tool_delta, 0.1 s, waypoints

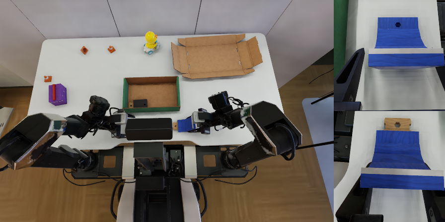R 102 798 196, -76 65 -4, -6 -1 100, 54. L -155 791 188, 76 65 3, 3 1 -100, 83. Camera 820, 0 95 31, 100 0 0

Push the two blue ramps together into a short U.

R500500500500500500459 L499501509498499500461
